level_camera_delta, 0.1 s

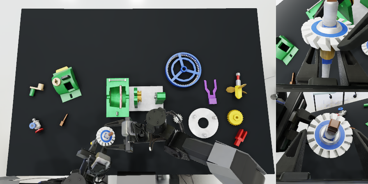R -103 615 -63, -99 12 -8, -4 28 96, 64. L -123 639 -72, 27 46 84, 81 37 -46, 22. Camera 853, 0 99 14, 100 0 0

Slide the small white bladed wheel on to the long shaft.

R502499502501500500515 L499501500500500500478
